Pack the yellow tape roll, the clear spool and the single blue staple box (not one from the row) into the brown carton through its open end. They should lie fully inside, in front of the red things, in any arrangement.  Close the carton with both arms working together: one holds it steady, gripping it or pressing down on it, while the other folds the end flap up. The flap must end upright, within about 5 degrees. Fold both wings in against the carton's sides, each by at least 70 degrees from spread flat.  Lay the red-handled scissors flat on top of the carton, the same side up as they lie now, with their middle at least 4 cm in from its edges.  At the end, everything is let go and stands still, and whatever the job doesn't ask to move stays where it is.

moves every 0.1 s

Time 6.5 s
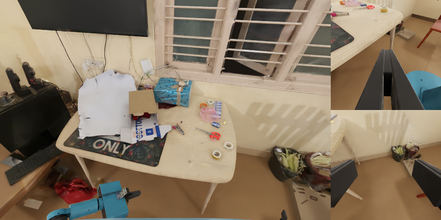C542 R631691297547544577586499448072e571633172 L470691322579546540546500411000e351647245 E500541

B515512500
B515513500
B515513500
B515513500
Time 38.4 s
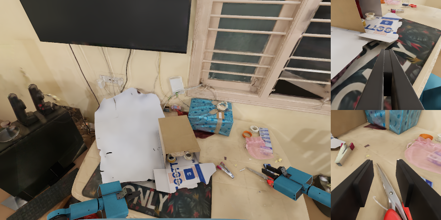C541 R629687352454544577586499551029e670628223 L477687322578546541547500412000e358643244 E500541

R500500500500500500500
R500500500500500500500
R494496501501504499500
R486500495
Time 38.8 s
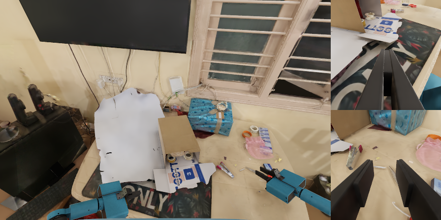C541 R624688350454544577586500551028e668629220 L477687322578546541547500412000e358643244 E500541

hold
hold
hold
R508498497500505500525
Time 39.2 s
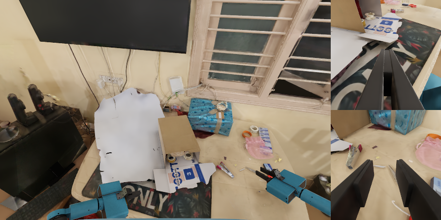C541 R625687350456544578587500549034e667629219 L477687322578546541547500412000e358643244 E500541

R516497494500510500525
R526496487500516500514
R535494484499522500500
R537495483499526501500
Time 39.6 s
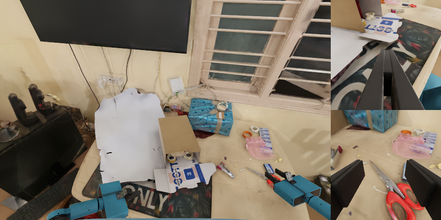C541 R639685346479544587597499524053e664629209 L477687322578546541547500412000e358643244 E500541

R536496484500527501500
R529503494500519501500
R523509504500512501500
R513512512500506501500
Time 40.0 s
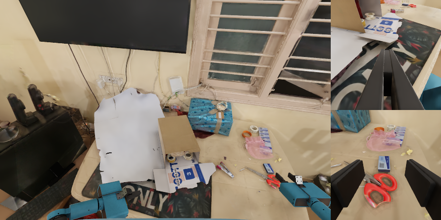C541 R651687344501544590600500499053e656634203 L477687322578546541547500412000e358643244 E500541

R502512515
R500506510
R500501503
hold
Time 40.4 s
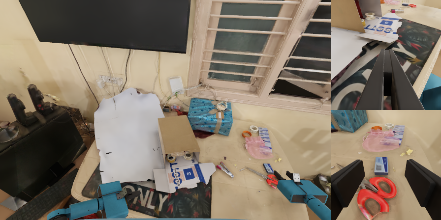C541 R652689348502544590600500497053e653637207 L477687322578546541547500412000e358643244 E500541

hold
R497510509500499499509
R495519517500499499509
R495520520
R495519520501499501500
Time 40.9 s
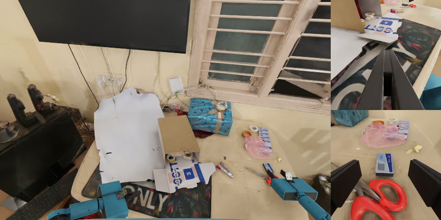C541 R649697354501544590600500499062e648642213 L477687322578546541547500412000e358643244 E500541

R497516518
R499514515
R500512514
R500511514
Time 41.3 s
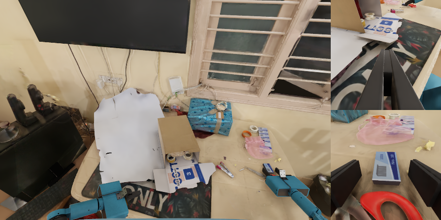C541 R649703360500544590600500500062e642646219 L477687322578546541547500412000e358643244 E500541

R500506508500500500465
R500501502500500500465
R500500500500500500476
R500500500500500500492
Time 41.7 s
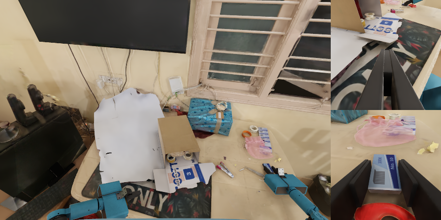C541 R649703362500543590600500500033e640647222 L477687322578546541547500412000e358643244 E500541

R500500500500500500494
R500500500500500500494
R500500500500500500494
R500500500500500500505
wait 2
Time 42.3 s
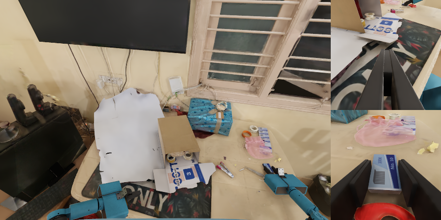C541 R649703362500543590600500500033e641647221 L477687322578546541547500412000e358643244 E500541

hold
R500489500
R500477500
R488472495
R475470491
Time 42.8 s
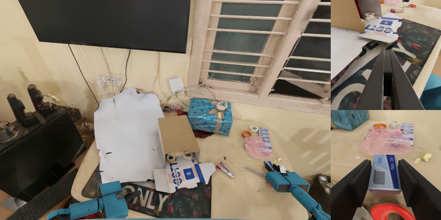C541 R646694361501544590600500499033e648643219 L477687322578546541547500412000e358643244 E500541

R458480485500497500500
R446490481500496500500
R441494480499497500500
R440494480500497500500
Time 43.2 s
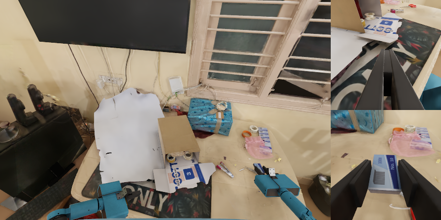C541 R624689353497544590600499503033e647642214 L477687322578546541547500412000e358643244 E500541

R440493480500497500500e473509486
R441493480500497501500
R440493481500497501500
R441495481500497501500
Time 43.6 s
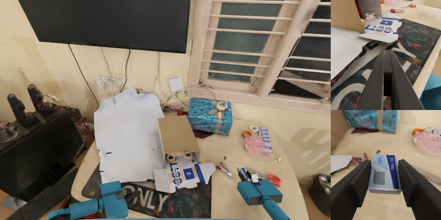C541 R600687345494544590600499508033e635645209 L477687322578546541547500412000e358643244 E500541

R440495481500497501500
R440496482
R439497483500498501500
R439499483500497501500
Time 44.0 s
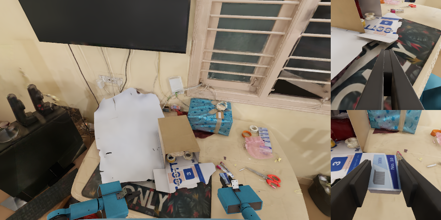C541 R574685338490543590599500511033e620648205 L477687322578546541547500412000e358643244 E500541

R439500484
R439501485499498501500e452501491
R439501486
R440501487500498501500
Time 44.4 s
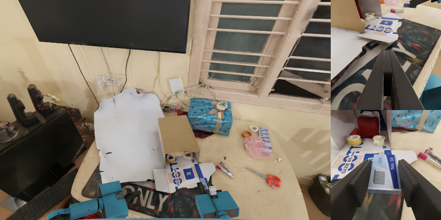C541 R549685332487544589599500514033e602649202 L477687322578546541547500412000e358643244 E500541

R448503497
R458506507
R476506515e494508528
R490505519e507509530
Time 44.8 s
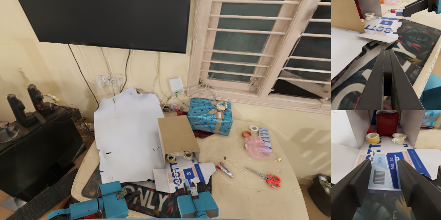C541 R534688334486544588599501515033e593650208 L477687322578546541547500412000e358643244 E500541

R498502512
R500500504
hold
hold
R499503509500499500500
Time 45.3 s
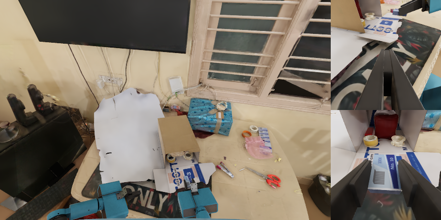C541 R534689337486544589599501515033e594652214 L477687322578546541547500412000e358643244 E500541

R498506519
R497509533500499500500
R495512542500498500500e504507547
R495510542e506505549
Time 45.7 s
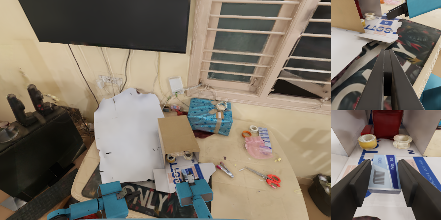C541 R532694350484545588598501517033e594654226 L477687322578546541547500412000e358643244 E500541

R495508538
R495508534
R495507532
R495506527e501498532
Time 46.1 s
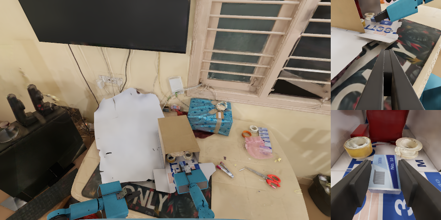C541 R530698363484545588598501518033e593654241 L477687322578546541547500412000e358643244 E500541

R496504522e503497529
R495503518
R497504515
R498503513
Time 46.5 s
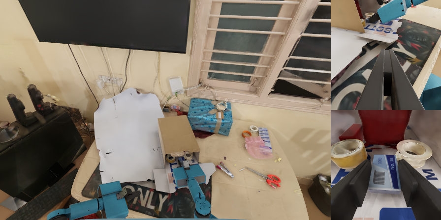C541 R530700371484545588598500517033e593653250 L477687322578546541547500412000e358643244 E500541

R498502513
R498501508500499500514e504498512
R499500502500499500506e505499507
hold
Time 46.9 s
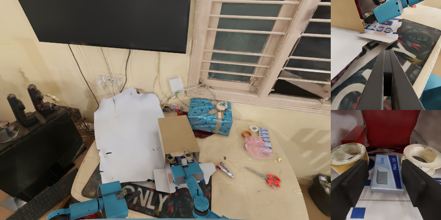C541 R527700373482544588598501519041e593652254 L477687322578546541547500412000e358643244 E500541

hold
hold
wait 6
R501502499 L507508504
R502504498 L513517508
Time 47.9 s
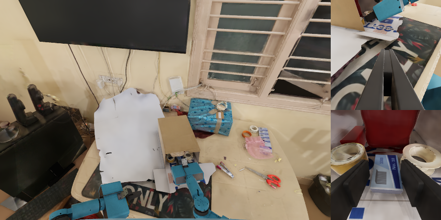C541 R528701373483544588598501519040e593652254 L478690323578547541547500412000e360644245 E500541

R501505498 L518522512
R501505498 L520526513500499501500
R501503499 L521523514
Re506499507 L521518514
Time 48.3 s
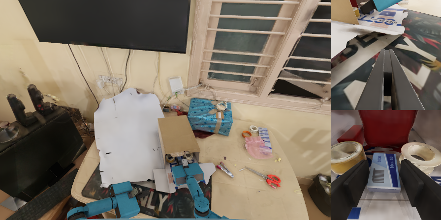C541 R528701373483544588598501519040e594652254 L486700328577548542548500412000e370649249 E500541

Re507499508 L520510513
L520503512
L520498512
L519495512e522506505
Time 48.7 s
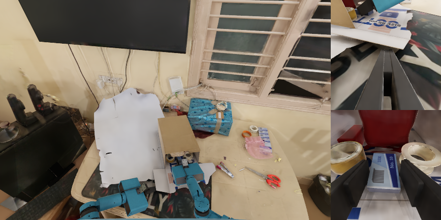C541 R528701373483543588598501519040e595652256 L495702333578547542547500412000e378651253 E500541

L517488509e520506501
L516482507
L517484506
Re505499506 L518488506
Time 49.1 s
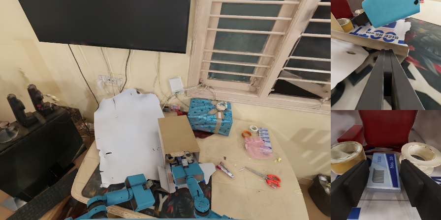C541 R528701373483544588598501519040e595652256 L502696336578548541547500412000e386653254 E500541

Re506498507 L517492505
L515494504
L508497502e513503497
L503499501e507502495
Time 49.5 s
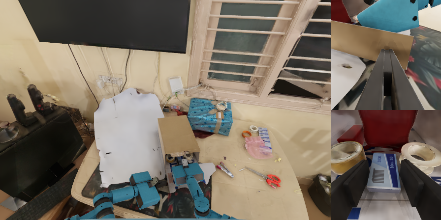C541 R528701373483543588598501519040e597652257 L507694337578547541547501412000e391654254 E500541

R503494491 L494491499499498500500
R506488482 L486483496
R508484471 L479474495499497501500
R509480463 L474468495499496502500e491500483
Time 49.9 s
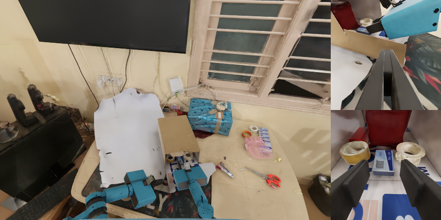C541 R530696364483544588598500519040e601653249 L500686336576549543550500413000e389654252 E500541

R509480458 L481462510499494503500
R510480456 L489460526498493503500
R508486467496506504533 L498456539498492502500
R507494478491513509533 L501457547498491503500
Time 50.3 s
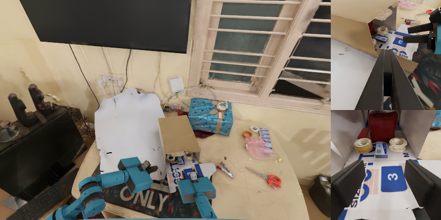C541 R536690348487548587599505512059e603654235 L496670347567555549559499419000e396654258 E500541

R503496486488517512521 L507462552498491503500
R502497490487519514506 L510466554499491503500
R500497491487519515500e469497501 L515476553499492502500
R501498492487519514500e473497507 L519485553498493502500
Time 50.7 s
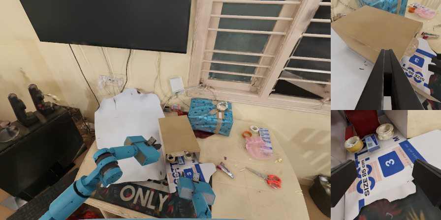C541 R537690343500563578595523481072e590653232 L500659369558559556569500428000e411648277 E500541

R501497493488519514500 L522491553498493502500
R501497493488519514500 L524493553499494502500e527472544
R502499492487519514500e479495515 L523495551498494502500e522468544
R501498492487520515500e485496521 L521495551498494502500
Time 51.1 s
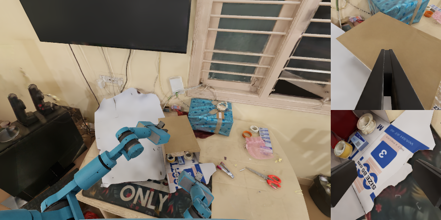C541 R539689340507578563578535449072e578651236 L509658391550563559576500435000e423637293 E500541

R502497495488519514500 L519499540499495501500
R501498494487519514500 L515504530499496501500
R501499494487519514500e486494522 L510512519e500482520
R500499495487519514500e495496526 L507516512e491487517
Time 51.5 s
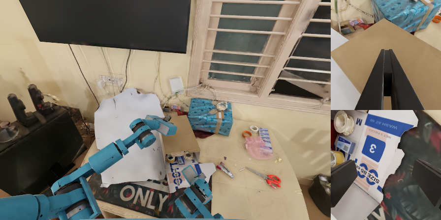C541 R539689337505590544552535422072e572649243 L515661403547564560579499439000e429628302 E500541

R502499497488519513500 L501519507
R501499497488519514500 L502517505
R502503496489516512500e506499521 L502510502
R504507497491514510500e510501516 L500503500e492496507
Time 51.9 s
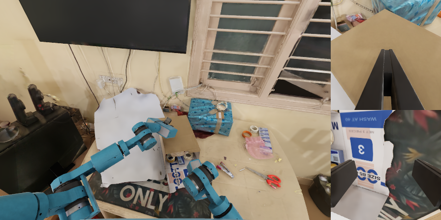C541 R540690334497596527523527406072e572648252 L515667404547565560579500439000e429627303 E500541

R503513502495507505500 Le491495508
R500516507
R500510504e512502507
R501503501e510502505
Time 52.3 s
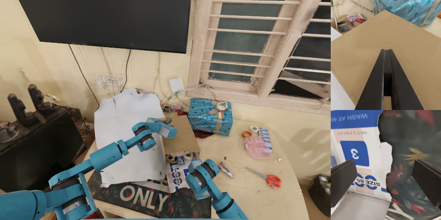C541 R540695336495597524518525405072e575649255 L515667404547565560579500439000e427626305 E500541

hold
hold
hold
R499505503498501500500 L500503500
R498510506496501499500 L500505500
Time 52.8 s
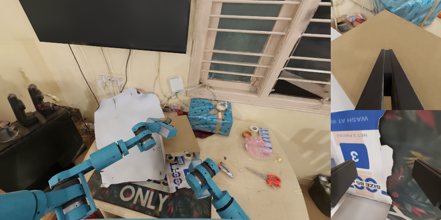C541 R541697337496597523518523404072e576648257 L515667404547564560579500439000e427626305 E500541

R498511508495501499500e511496524 L500506500
R499511509495501499500e515496527 L500507500
R502510510496501498500 L500507500
R500508509496501499500 L500506500
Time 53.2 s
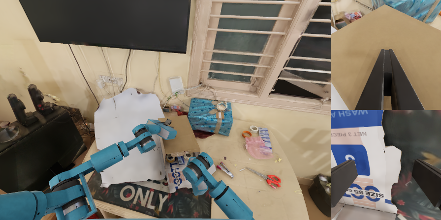C541 R540701340498599516517516403072e579646266 L515670404547565560579500439000e427626304 E500541

R499505508e512495520 L500506500
R499502508e517496520 L500507500
R503501509 L500504499
R500501507499500500500 L500502499e496498503
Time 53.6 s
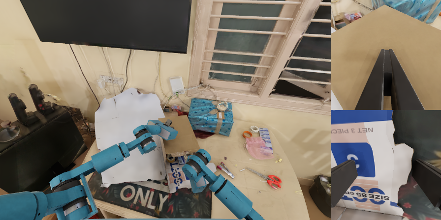C541 R539703342498599513516513402073e583645272 L516670405547564561579500438000e427627304 E500541

R499495505501500500500 Le496498504
R500488503505500500500e516501505
R499484502508500502500e523504500
R501483503510499501500
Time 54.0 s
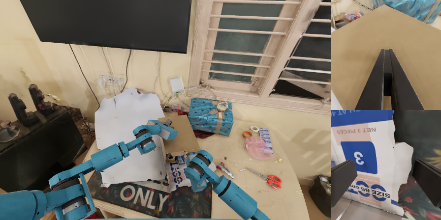C541 R539698343496598521516521404073e588646272 L516670405547564561579500438000e427626305 E500541

R500482502511500502500
R500481502512500502500
R501483499511500502500e519506491
R501484497510500502500e520505492
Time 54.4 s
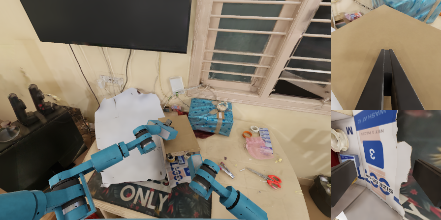C541 R539689345494592538515538409074e593648268 L516671405547564561579500438000e427626305 E500541

R503488492507500501500
R502492486504500500500
R502497491
R500500497
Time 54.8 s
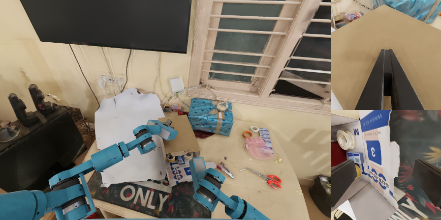C541 R539686341493590543515543411074e597650263 L516671405547564561579500438000e427626305 E500541

hold
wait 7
R502503497509500502500
R503506493517500504500
R505511494517499503500
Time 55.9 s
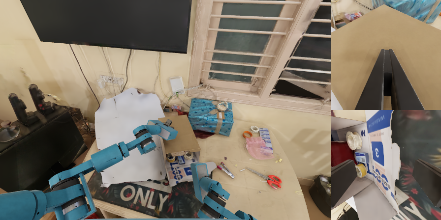C541 R540687341490581557513558420073e602652255 L516671405547564561579500438000e427626305 E500541

R503511501517499502500
R501504508513500501500
R499498513509500501500
R498485516506500501500
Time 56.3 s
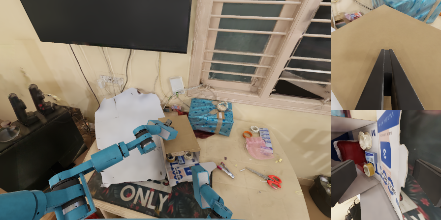C541 R540688345488570571511572431073e608653248 L516671405547564561579500438000e427626305 E500541

R498474515505500500500
R496472519506500501500
R496475522507500501500
R496477524507500501500e493499508
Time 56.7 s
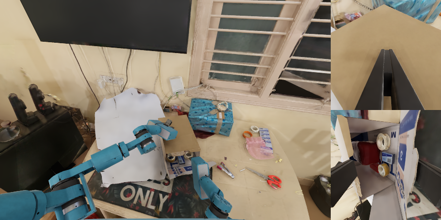C541 R539678353487563577511578438073e607653253 L516671405547564561579500438000e427626305 E500541

R496478525507500501500e493499508
R496482526507500502500
R496485528507500501500
R497490523505500500500
